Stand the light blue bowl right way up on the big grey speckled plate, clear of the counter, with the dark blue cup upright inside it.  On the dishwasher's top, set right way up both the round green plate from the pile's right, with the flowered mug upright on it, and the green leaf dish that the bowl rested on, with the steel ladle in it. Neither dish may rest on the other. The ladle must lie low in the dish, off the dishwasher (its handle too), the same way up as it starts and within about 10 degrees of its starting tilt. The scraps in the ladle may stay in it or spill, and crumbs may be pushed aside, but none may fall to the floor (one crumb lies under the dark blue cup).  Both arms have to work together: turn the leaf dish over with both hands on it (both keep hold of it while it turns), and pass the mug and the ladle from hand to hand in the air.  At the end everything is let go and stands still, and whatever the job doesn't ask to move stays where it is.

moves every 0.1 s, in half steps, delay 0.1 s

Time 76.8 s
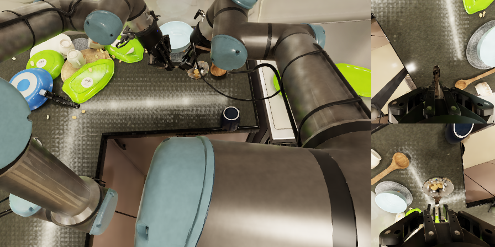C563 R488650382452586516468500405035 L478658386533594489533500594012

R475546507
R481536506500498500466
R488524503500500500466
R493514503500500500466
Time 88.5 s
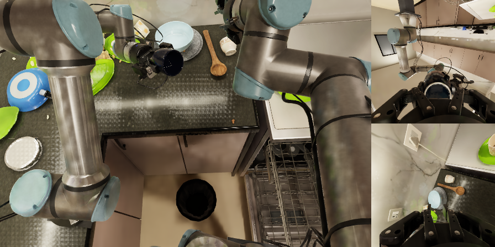C563 R515612386477564573535575444034 L480631368565457437570500572073

R348512332547486517500
R363520362540488516500
R377528394534488514500
R406528442523492509500
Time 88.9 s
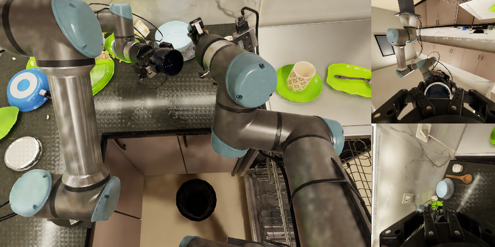C563 R497613368470548583532587462034 L480631368565457437569500572073

R434526479515494506500
R460520498508498503500
R478514504
R488508503
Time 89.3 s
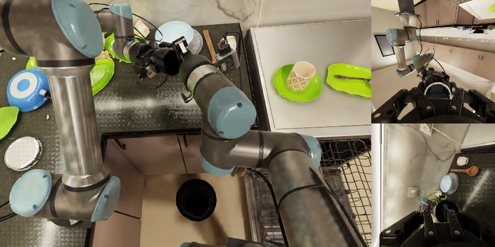C563 R488616363466540585531590470034 L480631368565457437569500572073

R493504500
R496502499
hold
hold
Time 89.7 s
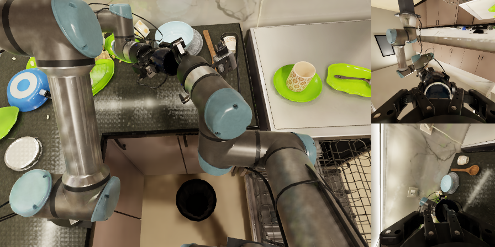C563 R487616364466540585530590470034 L480631368565457437569500572073

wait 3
R493500503
R489502505498504499500
R475508514497506498500
R464512523496510495500
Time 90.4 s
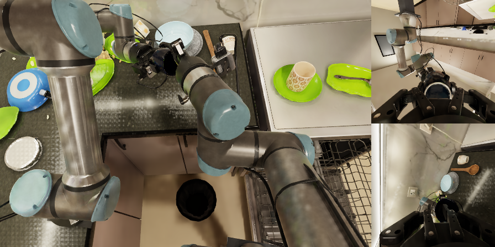C563 R486617363466540585530590470034 L480631368565457437569500572073

R458518531498508496500
R457520536498506496500
R463520535
R467518533
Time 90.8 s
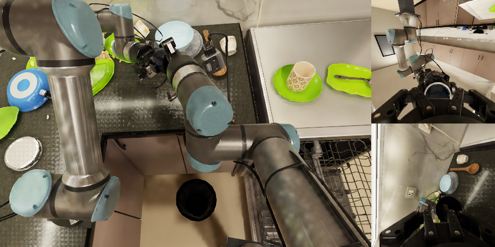C563 R482619367470542586531589467034 L480631368565457437569500572073

R478514524500502500466
R486508517500500500466
R493504510500500500466
R495500506
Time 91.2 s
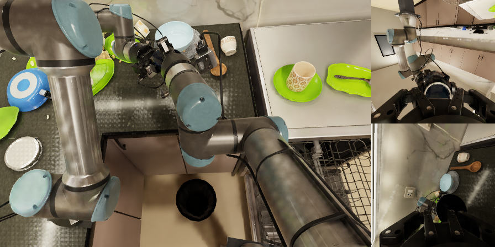C563 R479621370471542586531589467028 L480631368565457437569500572073

R498500503500500500480
R498498503500500500491
R499498502500500500491
R500498503500500500491
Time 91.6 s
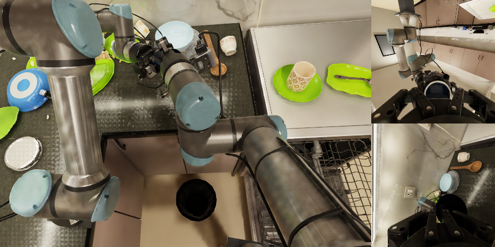C563 R478621370471542586531589467010 L480631368565457437570500572073

hold
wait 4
L500502500500500500515
L498502499500500500515
L498502499500500500515
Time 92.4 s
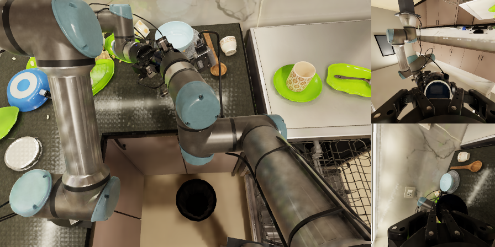C563 R478621370471542586531589467010 L480631368565457437569500572073

L498500499500500500515
L493506507500500500515
R500502497500500500492 L485508514
R500502497500500500492 L463522535
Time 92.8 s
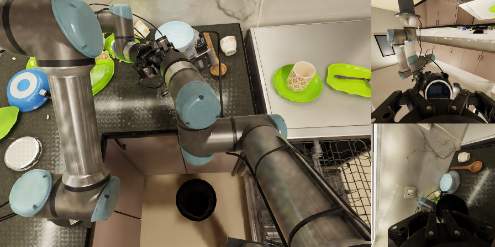C563 R478621371471542586531589467009 L480631368565457437569500572088

R500502497500500500492 L444536554
L411536566497498500500
L381532572497494500500
R497506510498498496492 L347510555496494499500
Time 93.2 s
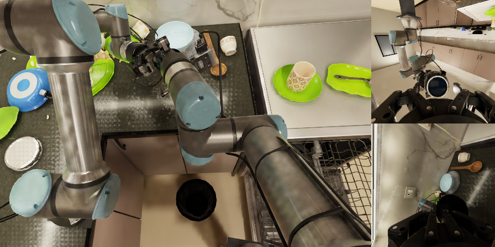C563 R478621370471542586531589467009 L474634373565457438569500572088

R495510524495496489492 L321490537496494499500
R491522557490488476492 L307466502497500498500
R487536589482480463492 L299446474501506496500
R480552631477470446492 L300434450502508497500
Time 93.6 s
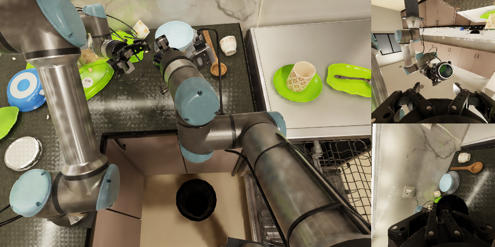C563 R478622373471545585535587466009 L454634378566456440568501574088

R477566663472460433492 L302428437502508497500
R473576685468452425492 L304426430503504500500
R473582699467446419492 L306426427502500501500
R472586707465440418492 L324432430
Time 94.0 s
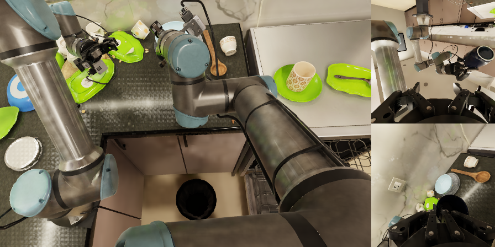C563 R475629391473560575561571465009 L430626372564455438570500572088

R473588709465436416492 L343438434502500504500
R473592709466430417492 L378452447
R474594708465428418492 L407464458
R475604703468426425492 L441476472
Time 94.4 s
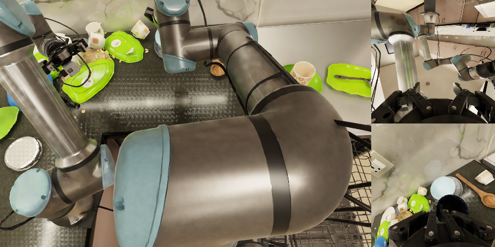C563 R472639416480578559588540476009 L411619365565457438569500572088

R475612696470428432492 L464486482
R478614674475434445492 L480492490
R481614654478442455492 L489494495
R485596617483454468492 L495496497
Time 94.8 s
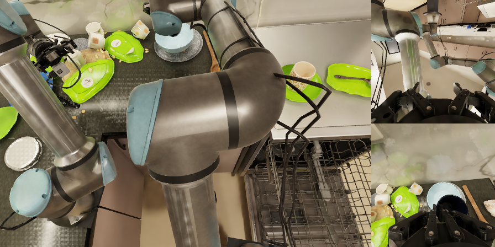C563 R469651440490589544599511501009 L406617362565457437570500572088

R490578586488466479492 L498496499
R493552554492478487492
R497534532496486492492
R498520516498494496492
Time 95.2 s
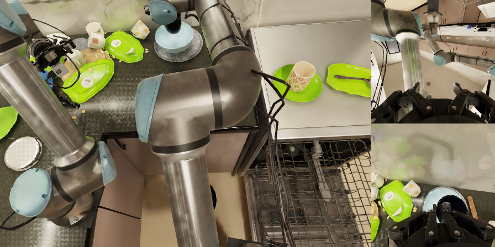C563 R468661452493592538599501517009 L405616362565457437570500572088

R500512507
R499508504
R500504503
hold
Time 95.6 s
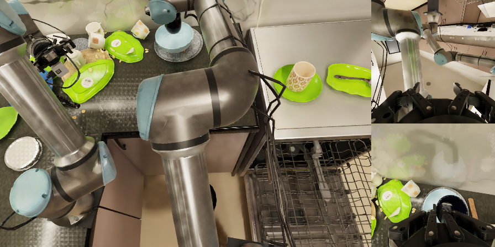C563 R468662453493593537598500518009 L405616362565457437570500572088

hold
hold
hold
hold
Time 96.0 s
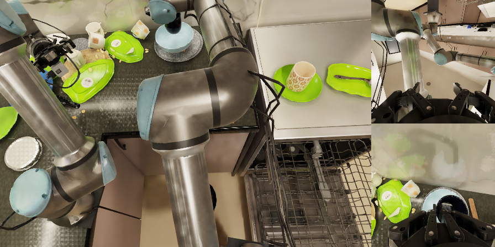C563 R468663453493593537598500518009 L405616362565457437570500572088

R500512500
R500524500500498503492
R498552499501496506492
R498576499501496508492
R498592499502496511492
R498600499503496512492
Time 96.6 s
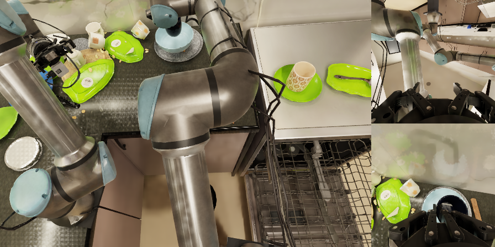C563 R467668453491593537598501519009 L405616362565457437570500572088

R498586499503496510492
R498570499503498507492
R498546499502498504522
R498530499500498503522
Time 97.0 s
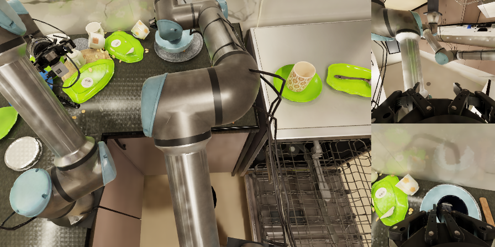C563 R467678453487592538598505521009 L405616362565457437570500572088

R500516500500500500522
R500508500500500500522
R501506498500500500514
R501504498
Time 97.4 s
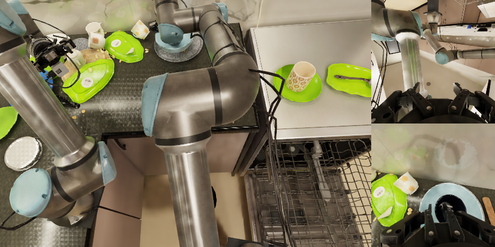C563 R467680453486592538598506521031 L405616362565457437570500572088

hold
R500490500
R500478500
R502446494
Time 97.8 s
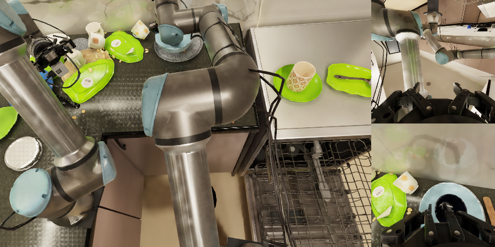C563 R467681453487592538598506521030 L405616362565457437570500572088

R504416491
R520388458500500500516
R532374427500500500516
R542378407500500500537
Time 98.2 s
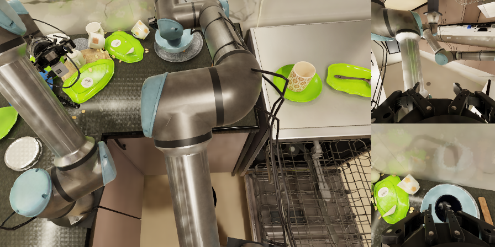C563 R467675452487592538598506521030 L405616362565457437570500572088

R543388398500500500537
R539410412500500500540
R530430431502500501540
R521452454502500501529
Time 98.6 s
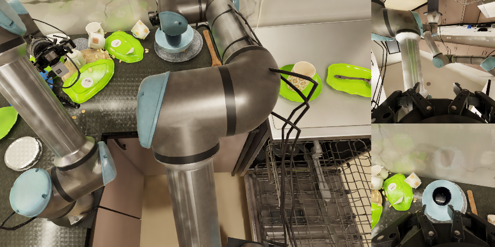C563 R473661441487592537598505521063 L405616362565457437570500572088

R513468472502500501521
R506480485500500500510
R503486492
R500490497
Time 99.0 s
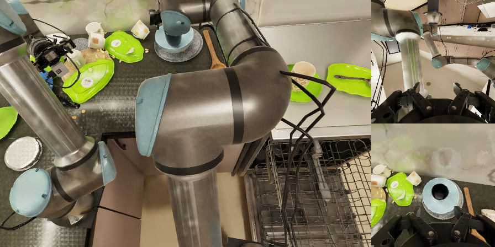C563 R475657436487592538598506521087 L405616362565457437570500572088

R500494497
R500496500
hold
hold
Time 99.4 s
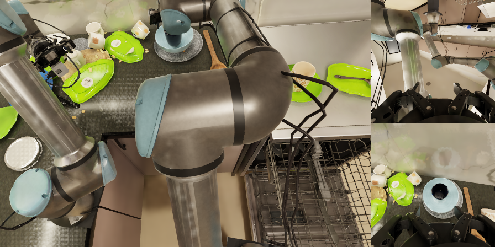C563 R475656436487592537598506521088 L405616362565457437570500572088

hold
hold
hold
hold
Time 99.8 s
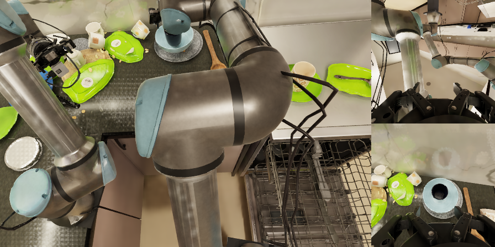C563 R475655436487592538598506521088 L405616362565457437570500572088

hold
R500504500
R500504500
hold
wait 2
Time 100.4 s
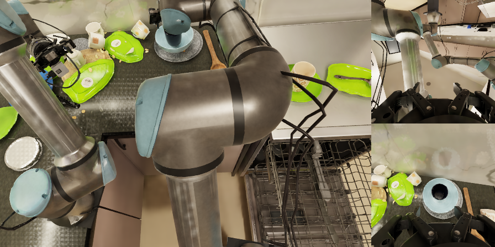C563 R475656436487592538598505521088 L405616362565457437570500572088

hold
hold
hold
hold
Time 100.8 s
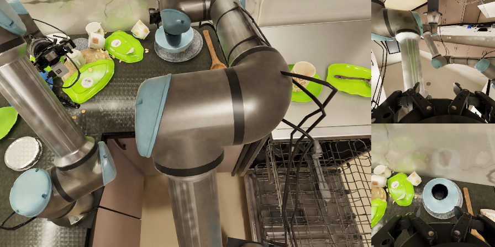C563 R475656436487592538598505521088 L405616362565457437570500572088

hold
hold
hold
hold
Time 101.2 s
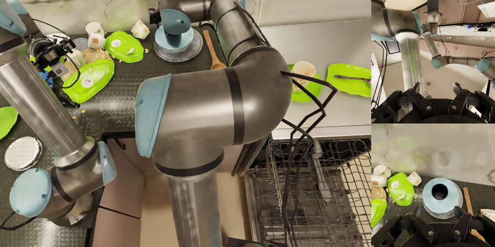C563 R475656436487592538598505521088 L405616362565457437570500572088

done
